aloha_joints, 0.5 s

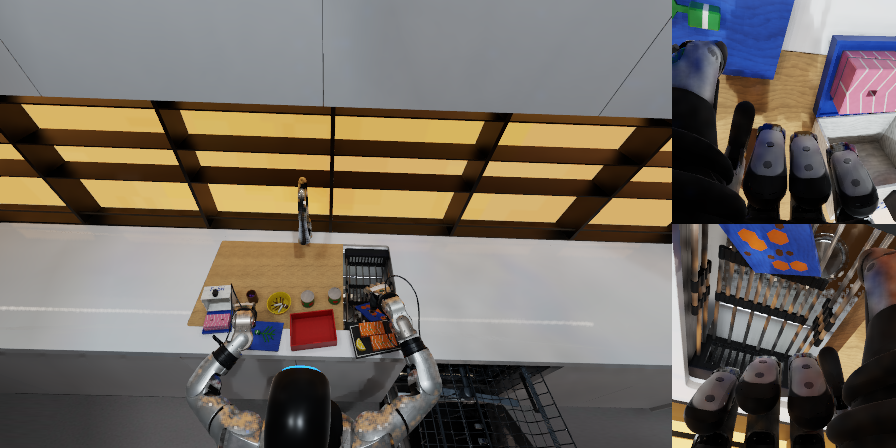R joints -60 -63 41 13 -14 3 46, 391 -183 117, -4 17 -99, -98 -17 1, 53, tips -10 -63 143, -9 -130 145, 3 -82 91, 19 -84 92, 32 -91 84. L joints -48 60 -37 -10 49 42 -78, 335 231 71, -17 -8 -98, 90 39 -19, 35, tips -4 79 139, -3 127 141, 6 89 85, 19 95 84, 32 100 78. Camera -66 -42 963, 71 -1 -71, 1 -100 3
[-0.843, 1.054, -0.649, -0.169, 0.848, 0.739, -1.356, 0.42, -0.004, 0.079, 0.139, -0.003, 0.127, 0.141, 0.006, 0.089, 0.085, 0.019, 0.095, 0.084, 0.032, 0.100, 0.078, -1.040, -1.101, 0.718, 0.221, -0.250, 0.059, 0.804, 0.66, -0.010, -0.063, 0.143, -0.009, -0.130, 0.145, 0.003, -0.082, 0.091, 0.019, -0.084, 0.092, 0.032, -0.091, 0.084]

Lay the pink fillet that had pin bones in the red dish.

[-0.623, 1.346, -0.557, -0.193, 0.732, 0.369, -0.998, 0.76, -0.008, 0.067, 0.141, -0.007, 0.140, 0.142, 0.006, 0.089, 0.085, 0.019, 0.095, 0.084, 0.032, 0.100, 0.078, -1.040, -1.101, 0.718, 0.221, -0.250, 0.059, 0.804, 0.68, -0.010, -0.063, 0.143, -0.009, -0.129, 0.145, 0.003, -0.082, 0.091, 0.019, -0.084, 0.092, 0.032, -0.091, 0.085]
